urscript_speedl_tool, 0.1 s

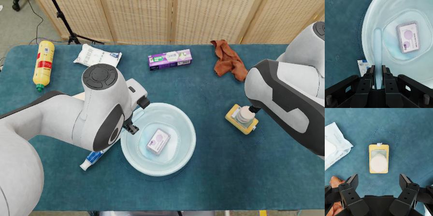R 318 655 283, 0 100 0, -68 0 -73, 75. L -123 705 217, 0 100 0, 70 0 -72, 13. Camera 852, 0 93 37, 100 0 0

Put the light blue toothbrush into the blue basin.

speedl(in_tool([0.000, 0.000, 0.000, 0.00, 0.00, 0.00]), a=5) # right
rq_move(30) # right
speedl(in_tool([0.098, 0.110, 0.018, -0.02, 0.04, -0.12]), a=5) # left
rq_move(255) # left
